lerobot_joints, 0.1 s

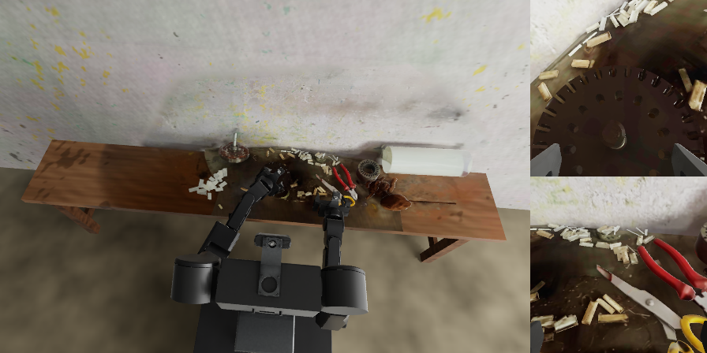R joints 2 4 -2 -113 -5 -1 43, 443 -232 134, 93 -1 -37, -2 -100 -1, 99. L joints 24 -2 -25 85 -3 -19 -49, 541 8 96, 73 -35 -59, -61 -72 -33, 70. Camera -168 5 1327, 50 3 -87, 8 -100 1
{"right_j1.pos": 1.7, "right_j2.pos": 4.4, "right_j3.pos": -2.1, "right_j4.pos": -112.6, "right_j5.pos": -5.0, "right_j6.pos": -0.8, "right_j7.pos": 42.7, "right_grip.pos": 99, "left_j1.pos": 24.4, "left_j2.pos": -2.4, "left_j3.pos": -25.0, "left_j4.pos": 84.6, "left_j5.pos": -2.9, "left_j6.pos": -18.7, "left_j7.pos": -49.1, "left_grip.pos": 70}

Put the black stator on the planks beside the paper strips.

{"right_j1.pos": 1.7, "right_j2.pos": 4.4, "right_j3.pos": -2.1, "right_j4.pos": -112.6, "right_j5.pos": -5.0, "right_j6.pos": -0.8, "right_j7.pos": 42.7, "right_grip.pos": 99, "left_j1.pos": 25.2, "left_j2.pos": -1.8, "left_j3.pos": -25.5, "left_j4.pos": 81.7, "left_j5.pos": -4.1, "left_j6.pos": -18.0, "left_j7.pos": -47.1, "left_grip.pos": 70}
